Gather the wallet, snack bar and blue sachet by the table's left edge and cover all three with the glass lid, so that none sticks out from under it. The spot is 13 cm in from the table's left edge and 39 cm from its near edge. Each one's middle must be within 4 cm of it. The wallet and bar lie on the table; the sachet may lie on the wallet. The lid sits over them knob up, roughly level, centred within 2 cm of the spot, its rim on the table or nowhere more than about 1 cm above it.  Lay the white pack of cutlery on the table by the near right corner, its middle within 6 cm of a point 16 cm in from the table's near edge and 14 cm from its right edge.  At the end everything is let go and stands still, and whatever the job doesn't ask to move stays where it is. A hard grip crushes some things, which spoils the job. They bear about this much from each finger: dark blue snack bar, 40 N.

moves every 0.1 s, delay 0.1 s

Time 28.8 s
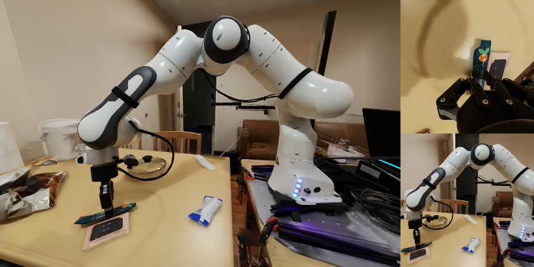C514 R423595342512597477551474418032e513464365

R501499503
R502499502
R503499502
R503499501
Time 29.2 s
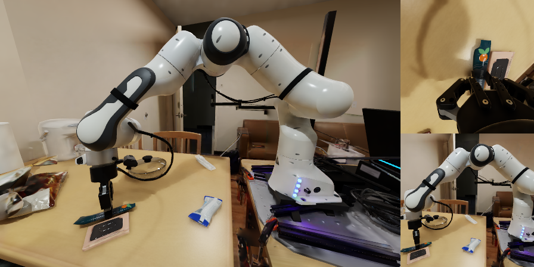C514 R422596343512597478551475418032e513465365

R503499501
R503499501
R503499501
R503499500
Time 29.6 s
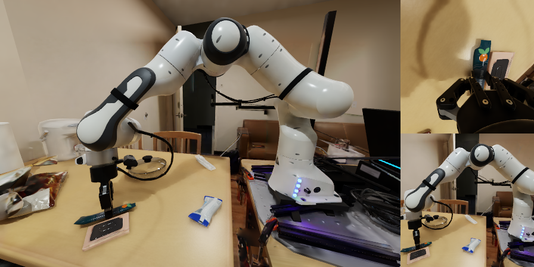C514 R422596343512597478551475418032e513465365

R502499500
R502499500
R502499500
R502499500
R501499500
R501499500
hold
R501498500500500500514
R501498500500500500513
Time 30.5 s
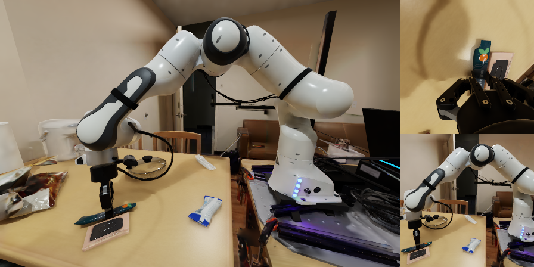C514 R422596343513597478551475418032e513465365

R501498500500500500513
R500498501500500500506
R500492501
R500485501501500501500
